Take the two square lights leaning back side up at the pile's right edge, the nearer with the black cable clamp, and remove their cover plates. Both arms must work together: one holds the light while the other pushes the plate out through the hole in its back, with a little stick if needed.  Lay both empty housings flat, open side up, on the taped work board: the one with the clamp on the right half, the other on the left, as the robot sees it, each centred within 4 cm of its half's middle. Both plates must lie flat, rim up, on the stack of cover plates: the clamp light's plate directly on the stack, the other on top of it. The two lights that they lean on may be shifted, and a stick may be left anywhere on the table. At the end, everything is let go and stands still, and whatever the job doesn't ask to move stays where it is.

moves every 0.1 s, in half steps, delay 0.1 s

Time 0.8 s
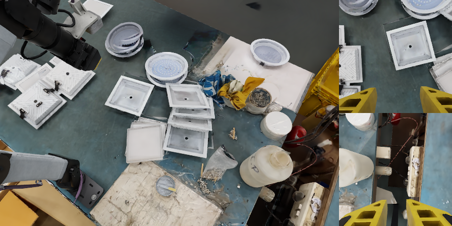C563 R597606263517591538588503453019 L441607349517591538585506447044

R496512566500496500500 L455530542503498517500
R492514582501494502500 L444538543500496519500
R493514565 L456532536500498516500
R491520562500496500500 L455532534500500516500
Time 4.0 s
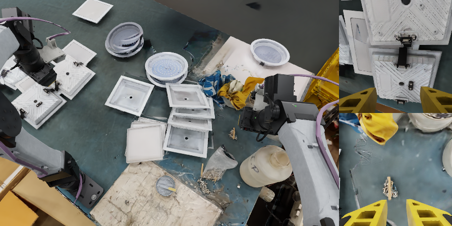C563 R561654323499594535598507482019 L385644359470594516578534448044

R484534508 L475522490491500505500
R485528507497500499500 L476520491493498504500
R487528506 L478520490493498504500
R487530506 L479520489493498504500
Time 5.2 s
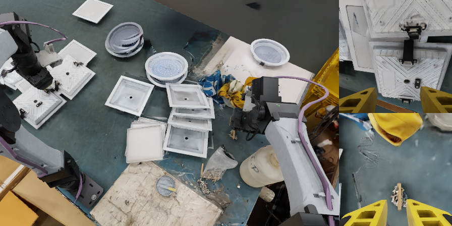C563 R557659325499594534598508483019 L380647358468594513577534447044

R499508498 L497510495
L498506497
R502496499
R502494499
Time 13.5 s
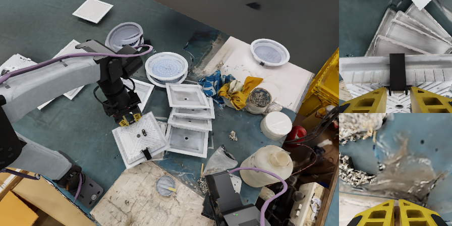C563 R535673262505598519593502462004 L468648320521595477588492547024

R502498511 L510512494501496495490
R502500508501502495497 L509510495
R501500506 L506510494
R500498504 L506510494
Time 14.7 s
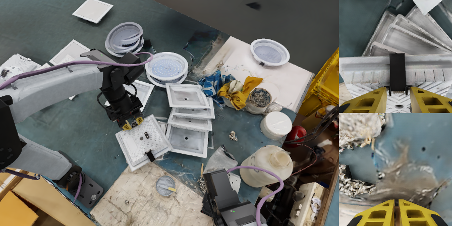C563 R535674264508598520592500461004 L469653319523595478587491549024

R499494498 L503496493
R500496500 L501496495
L501496497
L499496498
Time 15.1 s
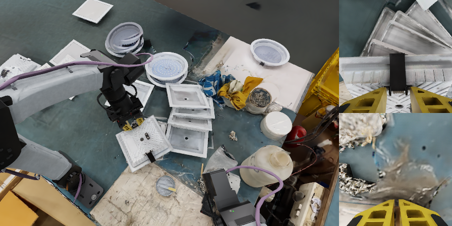C563 R535674263508598519592500461004 L469653319524595478587490549024

hold
hold
hold
hold
R500498500500500500520
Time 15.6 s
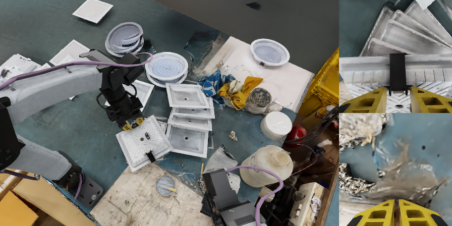C563 R535674263508598519592500461004 L469653319524595478587490549024

R500498500498500501520
R500498500498500501515
hold
hold
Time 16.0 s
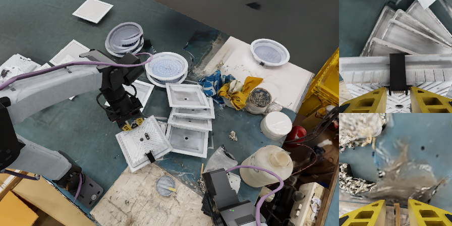C563 R535674263509598519592499461022 L469653318524595478587490549024

hold
R500490500489500505500
R499478498477500509500
R499482498468500513500
R503496493463500513500
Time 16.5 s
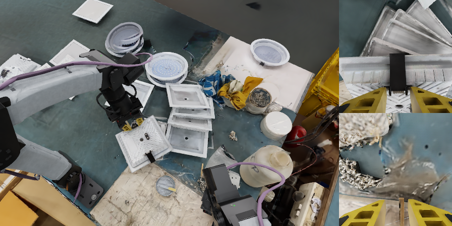C563 R534671265505599514592501461022 L469653318524595478587490549024

R504508479456498513500
R502512473453496512500
R502508476454496514500
R503504477457498514500
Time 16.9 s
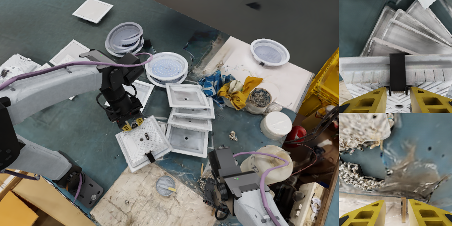C563 R534670265498600494592500460022 L469653318524595478587490549024

R504504476456498515500
R503504475454498514500
R502510476464498510500
R502516473473498505500
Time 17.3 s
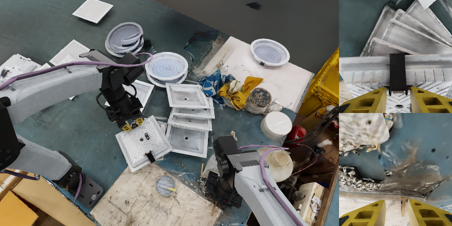C563 R534671266491597476592499460022 L469653318524595478587490549024

R502518473478498502500
R505518481482498502500
R504516488488498500500
R505510490491498501500
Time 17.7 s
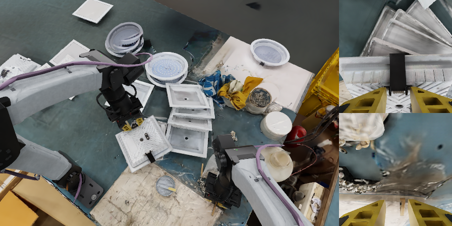C563 R533672264490595470592497461022 L469653318524595478587490549024

R505508490493498500500
R505506490493498500500
R506508491493500500500
R506508491493500500500
R505506492
R504504495
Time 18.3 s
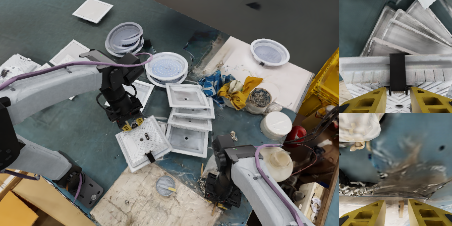C563 R534673263490594467592496461022 L469653318524595478587490549024

hold
hold
hold
hold
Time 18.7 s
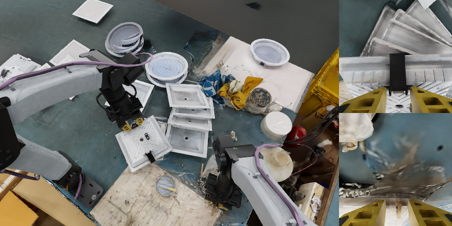C563 R534673262490594466592496462022 L469653318524595478587490549024

hold
R500500500500500500477
R500500500500500500477
R500500500500500500492
hold
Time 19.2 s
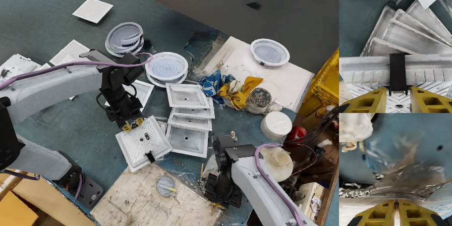C563 R534673262490594466592496462004 L469653318524595478587490549024

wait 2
R499472503512500500497
R500442504523500503497
R491422515533492508497
R482410525542486514497
R471430537539474521497
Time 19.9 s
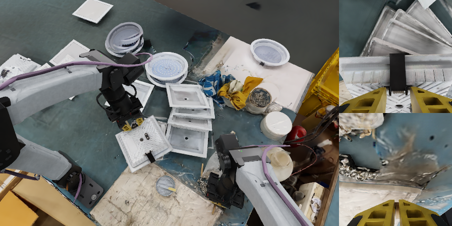C563 R534667264489596475593501463004 L469653318524595478587490549024

R462454545533466524497
R455468556533460524497
R449468566537458526497
R444468569537456526497
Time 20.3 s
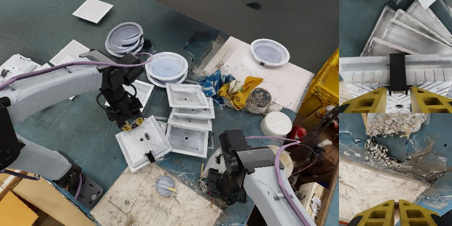C563 R530660269481597486596515476004 L469653318524595478587490549024

R441470569537454526497
R440472567539452525497
R441474564538452524497
R440470563540452523497
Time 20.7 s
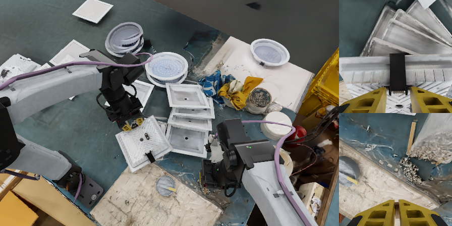C563 R524655278471596497596529502004 L469653318524595478587490549024

R438468564541452524497
R437464562542452523497
R439462561542452523497
R438460559544452522497
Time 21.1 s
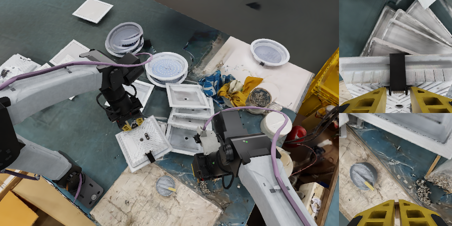C563 R518652285463593503591535524004 L469653318524595478587490549024

R437458557544452522497
R436456556546454521497
R435454554546454521497
R434452552548454520497
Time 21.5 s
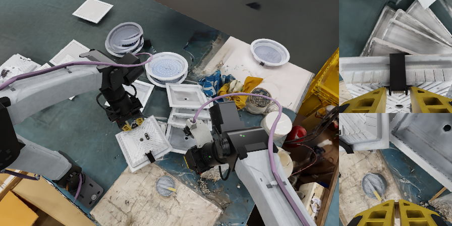C563 R512647292454589509580537547004 L469653318524595478587490549024

R435450551548454520497
R436448549549454519497
R435448547550454521497
R436446544550454521497
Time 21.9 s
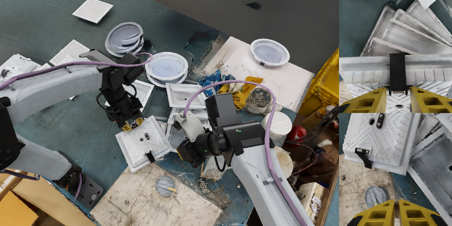C563 R505641298445582515564530570004 L469653318524595478587490549024

R435444542552454520497
R433442541552454520497
R434440538554454519497
R427450533551458518497
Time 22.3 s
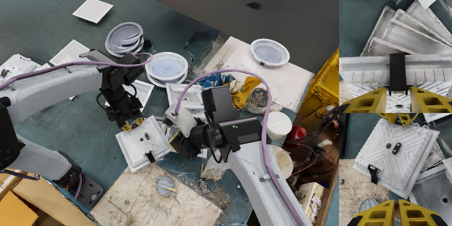C563 R499636303438576518549521584004 L469653318524595478587490549024

R423462528547462516497
R429472522539470514497
R438482517529478513497
R447488516523486511497
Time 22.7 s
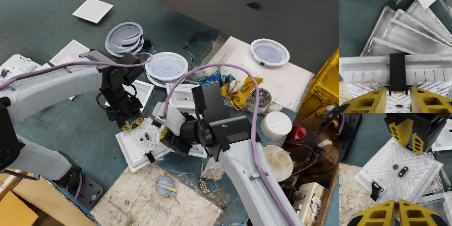C563 R492634305432571519535509593004 L469653318524595478587490549024

R454492514518492510497
R457498510515494509497
R462506507510494508497
R464508506509496506497
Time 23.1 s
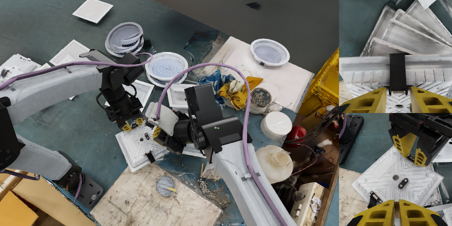C563 R487634306430568520531504595004 L469653318524595478587490549024

R465506508507496507497
R465506505507498507497
R471506506507498507496
R475502506506498506497
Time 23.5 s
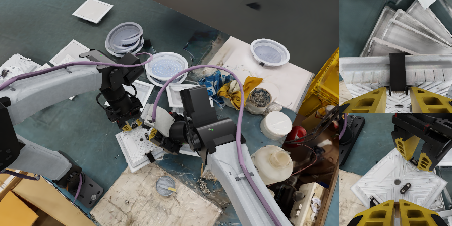C563 R485636306429568520530503595004 L469653318524595478587490549024

R478498506506500506497
R479496508506500506497
R481494507507498507497
R481494507506498506496
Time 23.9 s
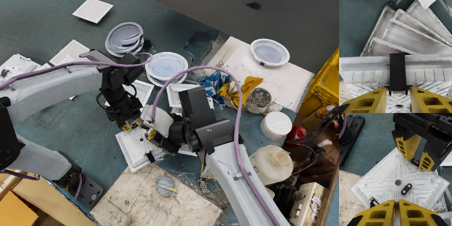C563 R484636306429567520530503595004 L469653318524595478587490549024

R482496504506498506497
R488498503505498504496
R492498502
R498496501
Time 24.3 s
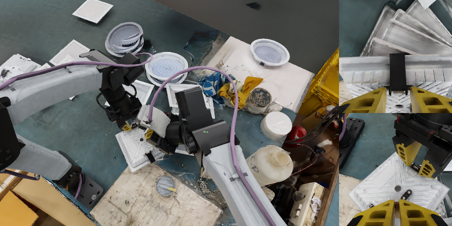C563 R482636306428566521529501596004 L469653318524595478587490549024

R500496500
hold
hold
hold
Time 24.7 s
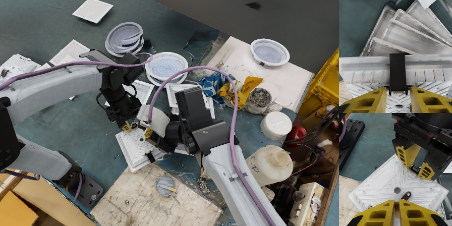C563 R482636307427565521529501596004 L469653318524595478587490549024

hold
R490500504
R476504507
R468508513
R461508517
R464506522
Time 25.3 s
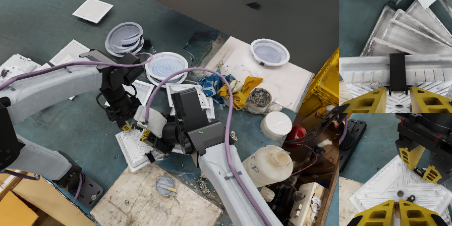C563 R478638306427566519528503596004 L469653318524595478587490549024

R470502523504504500497
R477502524506504499497
R481504523506506499497
R486508523505506497497
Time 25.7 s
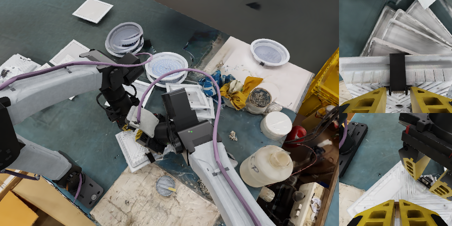C563 R474640307426565518527504596004 L469653318524595478587490549024

R490508522507504496497
R494510520507504496497
R495510519508504498497
R499514517508504498497
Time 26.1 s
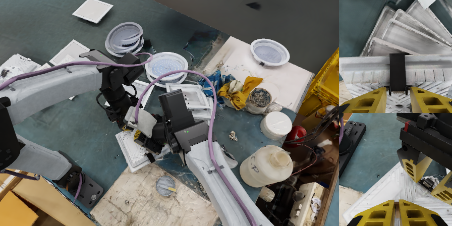C563 R473642308426565519528504596004 L469653318524595478587490549024

R501522513505504497497
R505532509502504496497
R509536506502504496497
R510536508502504496497
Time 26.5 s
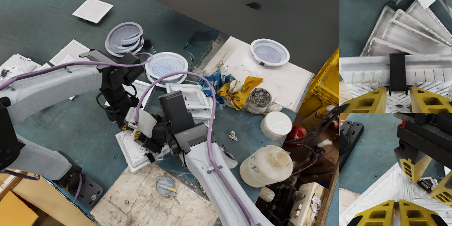C563 R473644308426564520528503596004 L469653319523595478587490549024

R512532509502504496497
R516534504500504493497 L504498495
R517538501498504492496 L506498494495500496490
R518542498496504490497 L507498493494500494490
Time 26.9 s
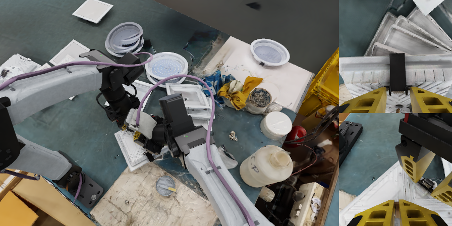C563 R472645309424561521527501596004 L468653319521596480587491549024

R521548496494504490497 L507498493494500494490
R525548494493506488497 L506498491495500496490
R519532500496504490497
R514522503498504492497 L500502504
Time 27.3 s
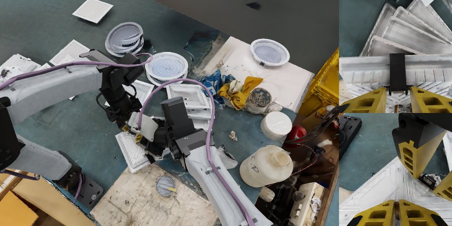C563 R473649308425563520528502596004 L469652318524594476587490549024

R510516505500504493497 L499502505
R510516505500504493497 L499502505
R510516505500504493497 L499502505
R510516505499502494497 L499502505
R509514504 L498502504
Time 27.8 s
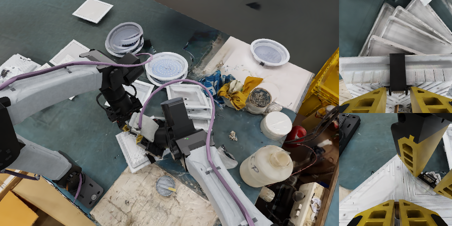C563 R474650308426564521528501596004 L470652318525594477587489549024

R508514502 L497502502
R507512500 L497502502
R507510500
R504506500
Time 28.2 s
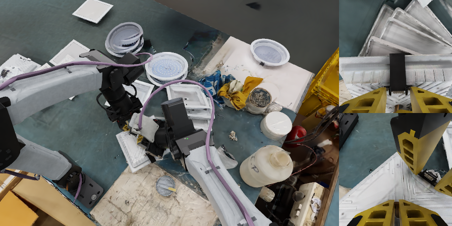C563 R474651309427565521528501596004 L470652318524594477587489549024

hold
hold
hold
hold
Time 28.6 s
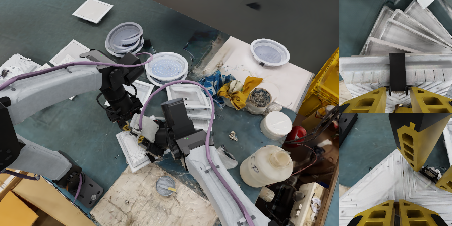C563 R475652309427565521529502596004 L469653319524595478587490549024

hold
hold
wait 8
R495484503
R489472505
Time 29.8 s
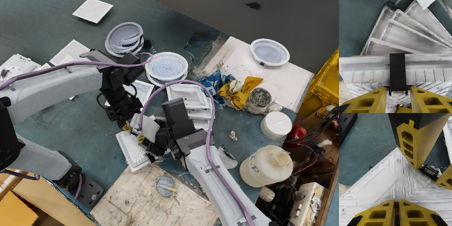C563 R475652308428566520529502596004 L469653319524595478587490549024

R483456506
R476442507
R476438507
R475438506
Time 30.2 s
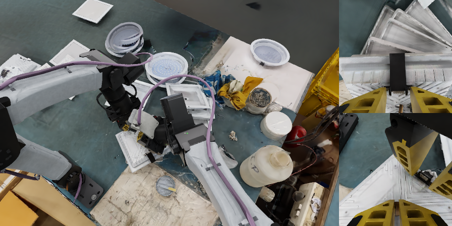C563 R474647310428566520529503596004 L469652319524595478586490549024

R480442503
R483448499
R485460495
R486466492
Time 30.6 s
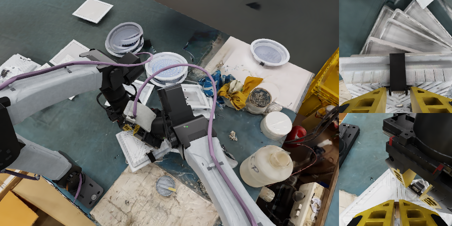C563 R473638311428566521529501596004 L470652319524595478586490549024

R486472492
R486474492
R489474493
R491472494
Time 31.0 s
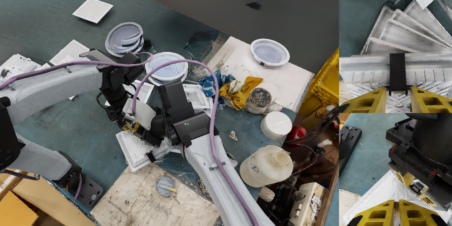C563 R473636311428566521529502596004 L469652319524595478587490549024

R502468492
R514460489
R538448486502502503497
R560436482502506503497
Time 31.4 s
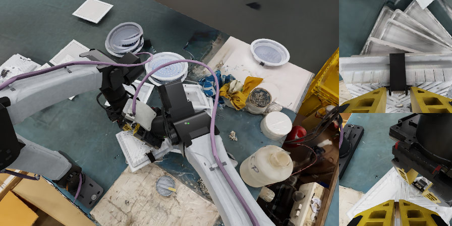C563 R475637309429568518530506595004 L469652319524595478587490549024

R562428483503506505497
R557442474495512503497
R544464468484518500497
R539494460473524498497
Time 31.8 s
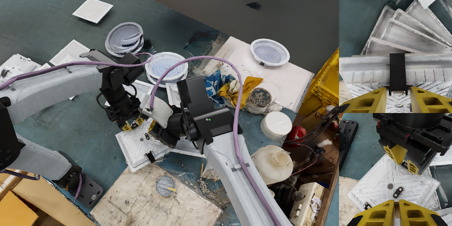C563 R486633309432570521537509592004 L469653318523595478587490549024

R540510462466532495497
R545514463467536492497
R548508468469540491497
R548502468471542492496
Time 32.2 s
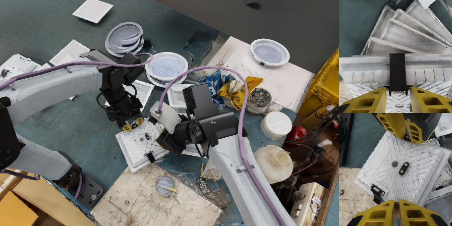C563 R492640304438577515549523584004 L469653318523595478587490549024

R548500468473542491497
R549502465473542491496
R551502464472542489496
R551504461474544488497
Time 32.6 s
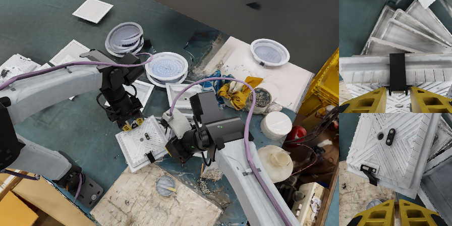C563 R500647299447584511568534565004 L469653318523595478587490549024

R550504460474544488497
R550504455474544485497 L501470502
R549502458474544485497 L501440502
R550504455474544485497 L511420510512502493490
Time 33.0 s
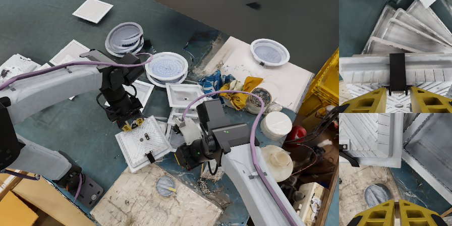C563 R507652293455589507580537546004 L469652318523595477587491549024

R551504453476546484497 L521412520524502485490
R553504449475546482497 L527430521536502478490
R550502448477546481497 L535442523542502472490
R550502448477544481497 L543452532547502469490
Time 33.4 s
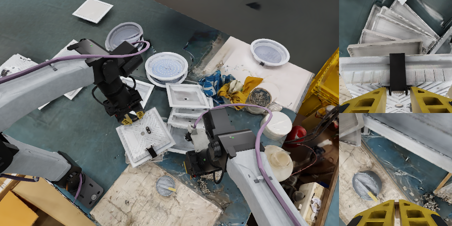C563 R515656286464593500591535523004 L471642320528595486587481546024

R553502444478544479497 L549458538549500465490
R553502442478544479497 L552454543550498463490
R552502440478546479497 L555444544550496460490
R551500438478546476497 L558432544553496456490
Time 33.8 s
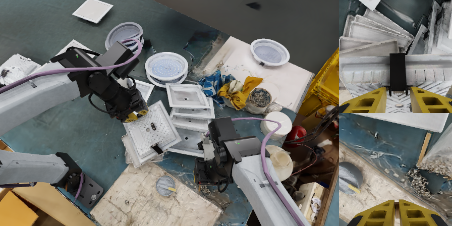C563 R523661277474596492597526496004 L477638322542590506583459537024

R552500435478546476497 L559424543553496453490
R549502435477544474497 L557418540552496452490
R551504434476542472497 L556410538553496449490
R539524445473534475497 L552402536551494445490
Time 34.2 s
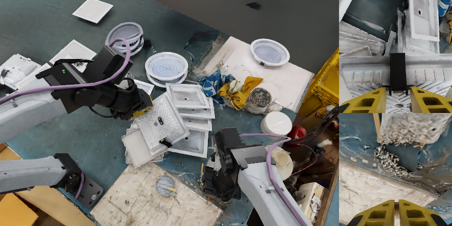C563 R529664269481597484596515475004 L481632324555581520576441527024

R531542455469526477497 L552396531552494443490
R519544470473516483497 L547388527551496441490
R513546476477510489497 L544382522550496439490
R508526483486506492497 L538376516550496436490
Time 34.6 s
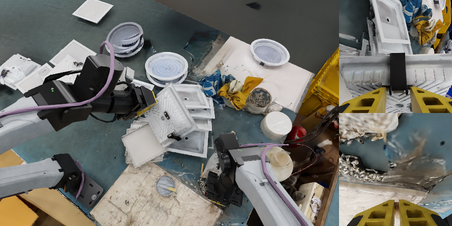C563 R533670264487595472593502464004 L486626325569564534563424515024

R507512489491504494497 L535370511549496435490
R506504494494502494497 L526366505548496433490
R506500494497502495497 L519360500549496430490
R504498495 L509360492548496429490
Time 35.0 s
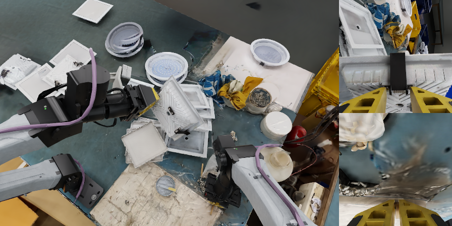C563 R533673263488594467593499462004 L489617324581539543543410499024

R504498495 L503358486547498427490
R505498497500502496515 L493356481544498426490
R505498497500502496515 L483352475543498425490
R504498495500500496512 L474356469541500426490
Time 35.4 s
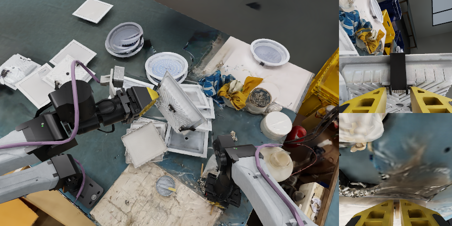C563 R533673263488594467593498462011 L489610321587516546524404487024

R502498496 L469362468538500428490
R502498496 L468372470533500435490
R500496496 L467382473530500442490
R500496496 L467394476526500447490
